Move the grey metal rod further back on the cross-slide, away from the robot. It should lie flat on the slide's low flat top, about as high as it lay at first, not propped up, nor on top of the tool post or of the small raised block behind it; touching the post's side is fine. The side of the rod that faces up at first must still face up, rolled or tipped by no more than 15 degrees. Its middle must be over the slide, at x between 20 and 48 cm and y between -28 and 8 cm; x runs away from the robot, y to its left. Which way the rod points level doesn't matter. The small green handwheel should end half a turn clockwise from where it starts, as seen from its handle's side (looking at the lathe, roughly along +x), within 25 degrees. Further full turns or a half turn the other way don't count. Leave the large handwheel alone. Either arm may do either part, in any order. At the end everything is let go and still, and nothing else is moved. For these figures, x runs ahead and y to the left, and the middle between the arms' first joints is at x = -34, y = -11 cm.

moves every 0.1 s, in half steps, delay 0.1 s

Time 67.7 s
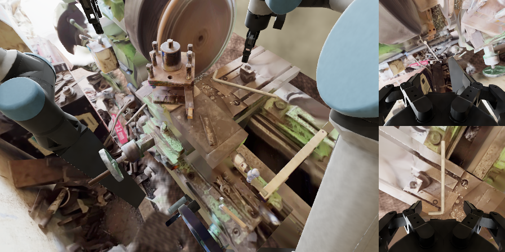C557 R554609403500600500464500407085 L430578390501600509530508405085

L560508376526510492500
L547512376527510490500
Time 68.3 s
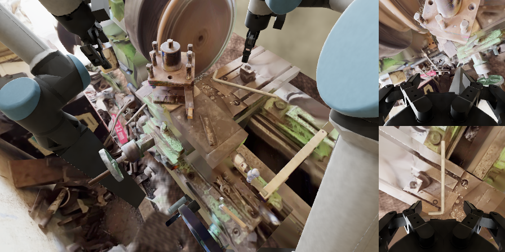C557 R554609403500600500464500407085 L441582357511594533522530407085

L510532370529514485500
L499538365530514483500
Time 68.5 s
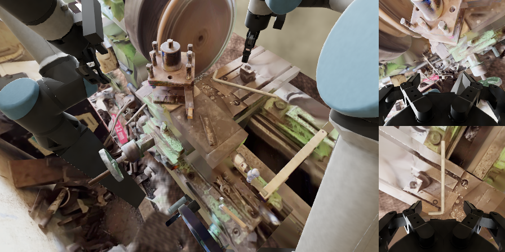C557 R554609403500600500464500407085 L443585345517590540519536409085

L494542362531514481500
L484550364532516480500
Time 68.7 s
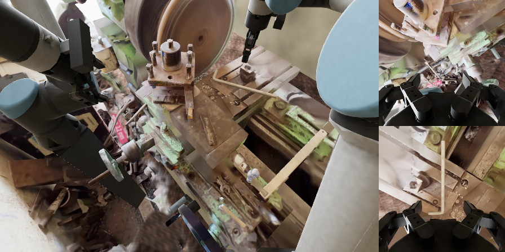C557 R554609403500600500464500407085 L442588333523585547518544412085

L479554366533516478500
L471560374532516475500
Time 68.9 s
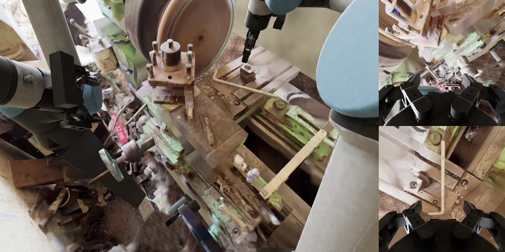C557 R554609403500600500464500407085 L440593321532578554517552416085

L466564374532516473500
L460570382531518471500
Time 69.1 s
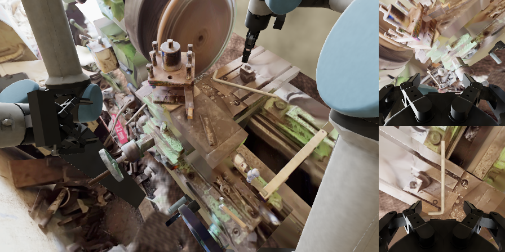C557 R554609403500600500464500407085 L438599310540570560517558420085

L457576385532518469500
L450586395532516464500
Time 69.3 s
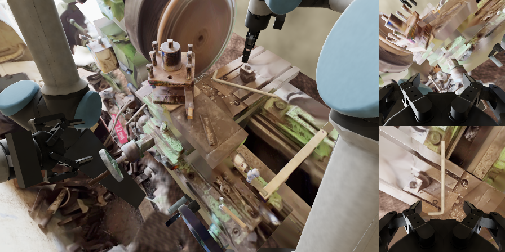C557 R554609403500600500464500407085 L434605300550559563518564426085

L447592400533514463500
L445600415533514458500
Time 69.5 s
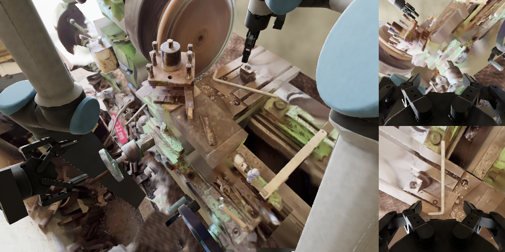C557 R554609403500600500464500407085 L429614291559545567523570432085

L444606425534514456500
L446618446536512451500
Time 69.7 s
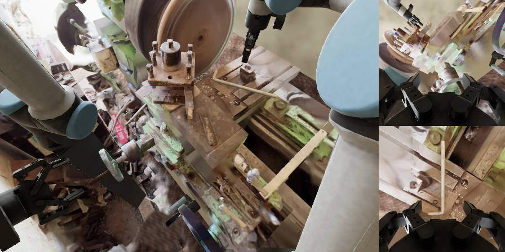C557 R554609403500600500464500407085 L424623284567530568530573439085

L446624459535508448500
L457614484531506453500
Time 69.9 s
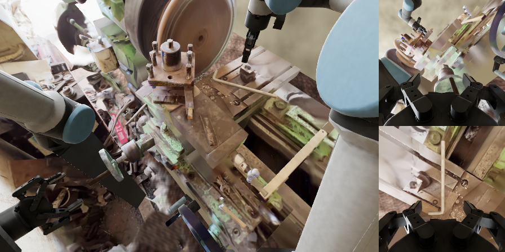C557 R554609403500600500464500407085 L420634280572510568540574446085

L465602499526502459500
L480572510520500472500
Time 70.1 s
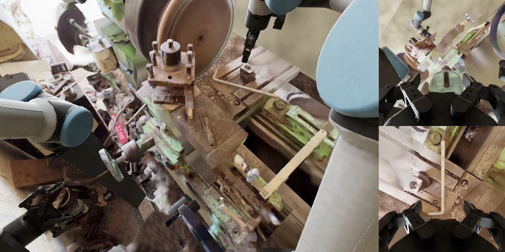C557 R554609403500600500464500407085 L417643280573495568549573452085

L487554509514500480500
L494524504506500492500
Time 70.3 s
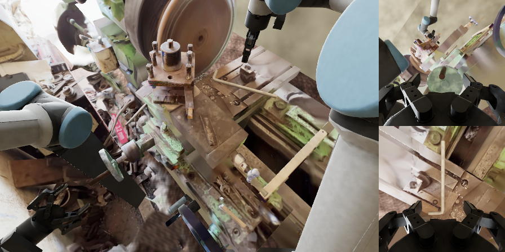C557 R554609403500600500464500407085 L415648281572486568555571456085

L496512500
L497502496
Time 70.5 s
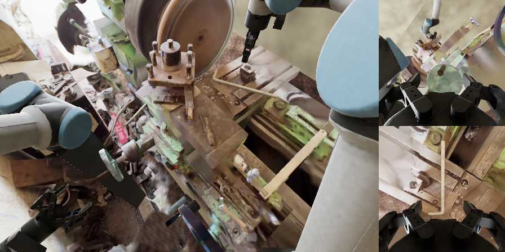C557 R554609403500600500464500407085 L415649282572484567556571457085

hold
hold
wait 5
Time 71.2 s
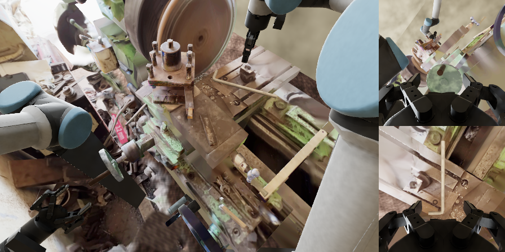C557 R554609403500600500464500407085 L415650281572484567556571457085

L507498512498502499460
L513496524497504496460
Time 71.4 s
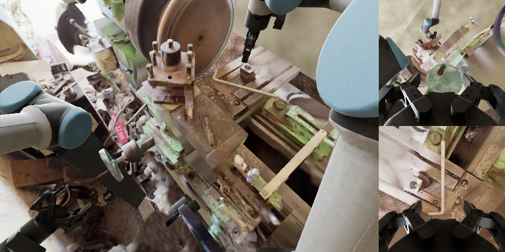C557 R554609403500600500464500407085 L415650281572484567556571457085

L518494533497504496460
L519496529499502497460
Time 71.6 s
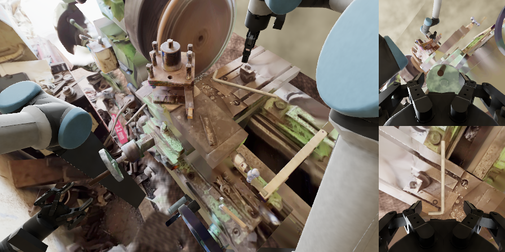C557 R554609403500600500464500407085 L417649284573484566556570455054

L523496526500500500471
L524496524500500500481
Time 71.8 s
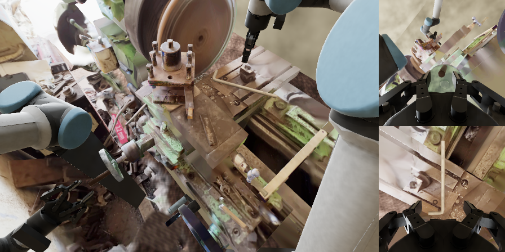C557 R554609403500600500464500407085 L418649287573484566556569455035

L523496522500500500490
L522496519
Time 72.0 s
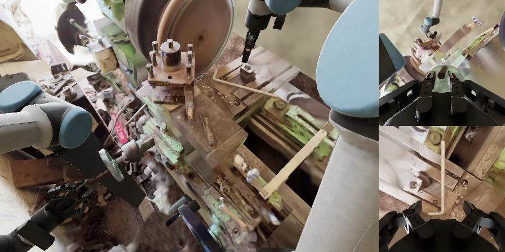C557 R554609403500600500464500407085 L420649289573483566556570455025

L515498511
L506498505
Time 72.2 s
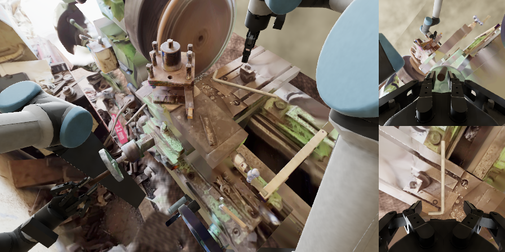C557 R554609403500600500464500407085 L422648290573483566556570455025

hold
hold
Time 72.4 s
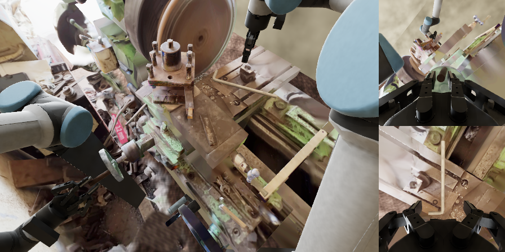C557 R554609403500600500464500407085 L422648290573483566556570455025

L503502499503500508500
L505504498509500513500
L508512493520500527500
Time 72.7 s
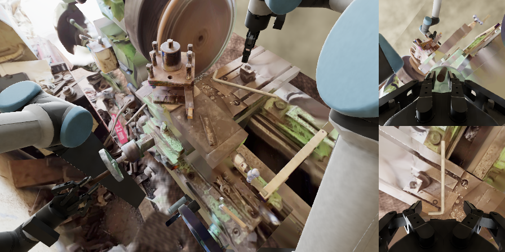C557 R554609403500600500464500407085 L422649290573485566554572457025

L509516491528500535500
L510526489538500546500
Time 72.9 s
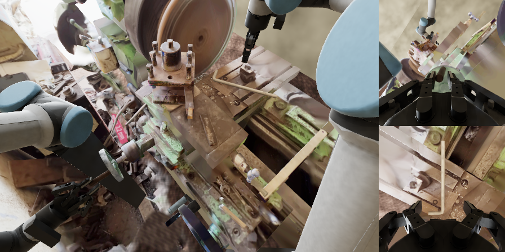C557 R554609403500600500464500407085 L423650289575487565546581463025

L510530489542500553500
L510534489546502557500
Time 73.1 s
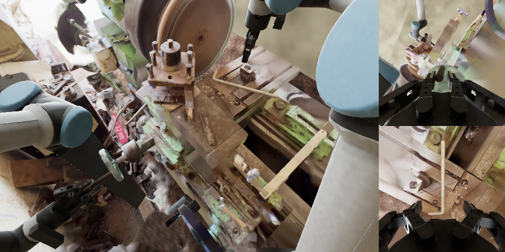C557 R554609403500600500464500407085 L424653288577491564533591474025

L508536493545500559500
L506536496548502558500
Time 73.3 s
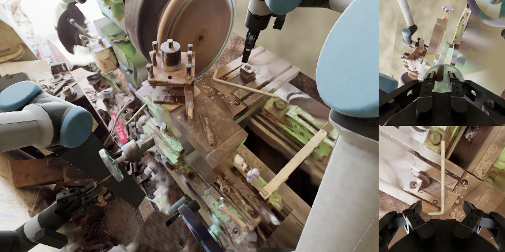C557 R554609403500600500464500407085 L424656287578496562515598488025

L503538499547500560500
L498536504548500558500
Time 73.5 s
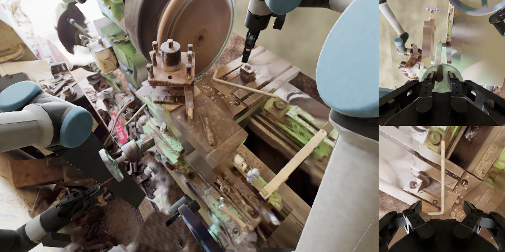C557 R554609403500600500464500407085 L425659287578501562497600502025

L497536507545500559500
L493534510546500557500
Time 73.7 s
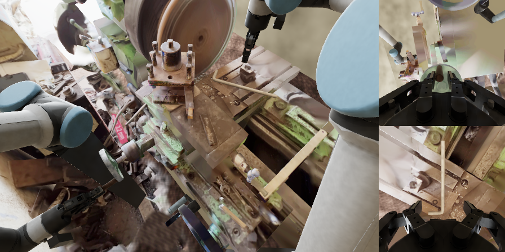C557 R554609403500600500464500407085 L424662287578506563479596517025

L491534514545500559500
L488532516548500558500
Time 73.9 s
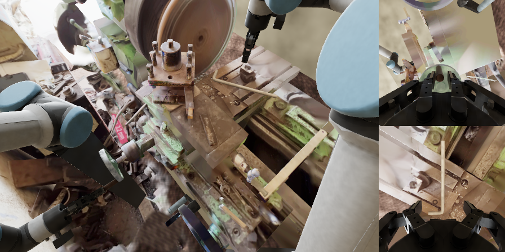C557 R554609403500600500464500407085 L423665288576511564463588530025

L488530521548500558500
L485526522548500558500
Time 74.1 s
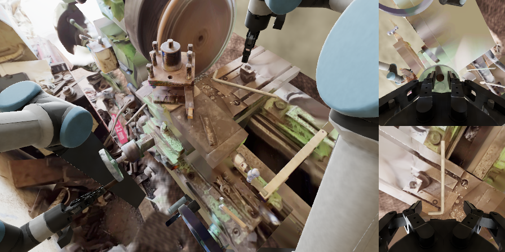C557 R554609403500600500464500407085 L422668289574515565448574542025

L484524525548500558500
L481520526546500557500
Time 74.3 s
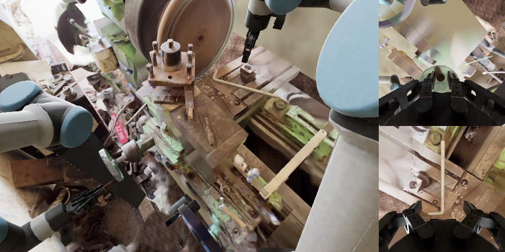C557 R554609403500600500464500407085 L421670291571518568436557552025

L480518528546500557500
L479512530548500558500
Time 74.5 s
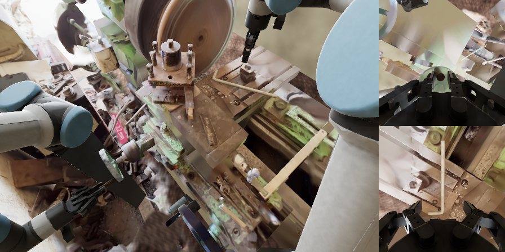C557 R554609403500600500464500407085 L419672293568521570428537559025

L478510532548500558500
L478504534548500558500
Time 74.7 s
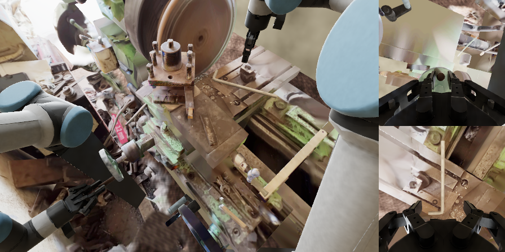C557 R554609403500600500464500407085 L417673296564522573423514563025

L478502534548500558500
L478496534548500558500
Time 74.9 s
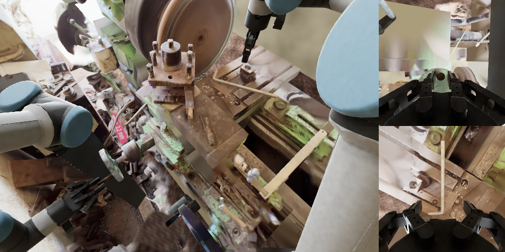C557 R554609403500600500464500407085 L415673298560522577423491563025

L478492534548500558500
L478486534549500556500
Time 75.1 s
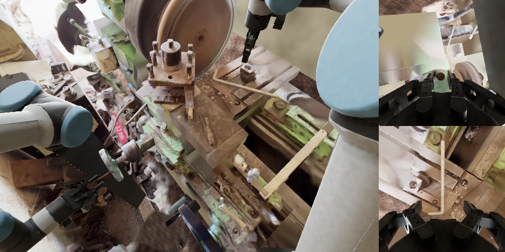C557 R554609403500600500464500407085 L413673301557521580427468560025

L478482532549500556500
L483480527542500551500
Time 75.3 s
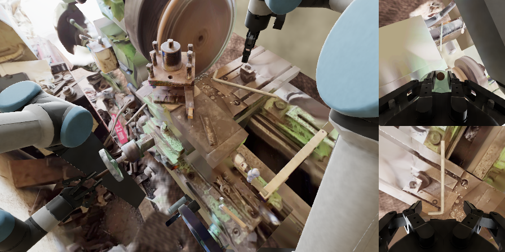C557 R554609403500600500464500407085 L411672303553519582435447554025

L484480524538498546500
L490484517527498532500
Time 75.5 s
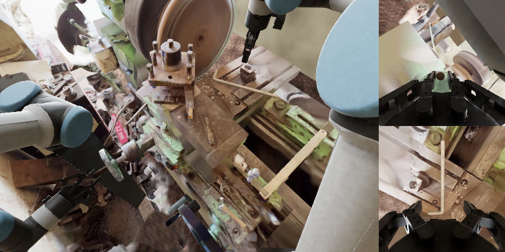C557 R554609403500600500464500407085 L409670305551517585444432547025

L491486514520500523500
L497492507509500509500
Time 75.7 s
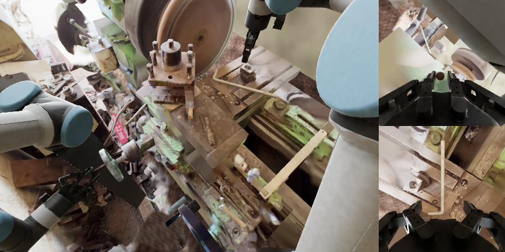C557 R554609403500600500464500407085 L408669306549515586449425542025

L498494504505500504500
hold
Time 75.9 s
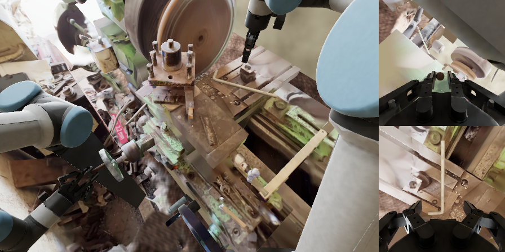C557 R554609403500600500464500407085 L408669306549515586451423541025

hold
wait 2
L499498497502500501540
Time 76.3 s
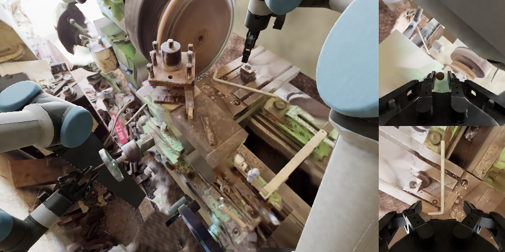C557 R554609403500600500464500407085 L408668306549515586451423541025

L496498494502500501540
L490498484500500500540
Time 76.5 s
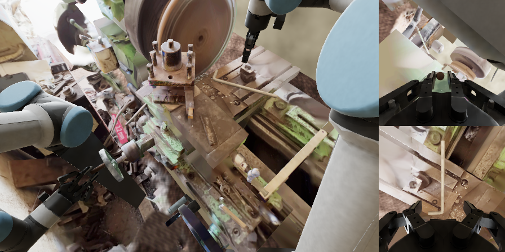C557 R554609403500600500464500407085 L408668306549514586451423540038

L484498477500500500540
L477498460500500500534
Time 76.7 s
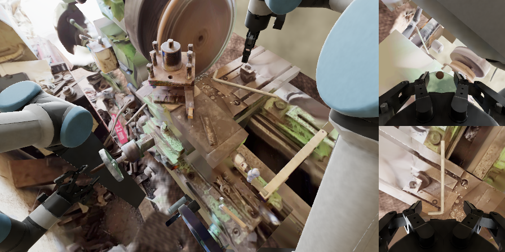C557 R554609403500600500464500407085 L407668304549514586451423540063

L470498451500500500522
L473498454498500499510
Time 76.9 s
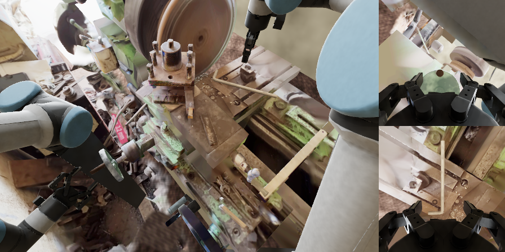C557 R554609403500600500464500407085 L405668300548514586451423540084

L479498466
L489500481
